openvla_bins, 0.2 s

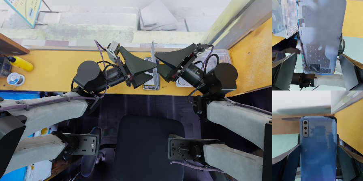R 75 -101 442, -74 -64 20, 2 27 96, 73. L 46 -65 435, 89 -43 14, 1 -29 -96, 86. Camera 578, -2 -22 -97

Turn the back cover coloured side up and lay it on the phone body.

135 126 141 118 138 137 95 110 127 136 120 117 124 255
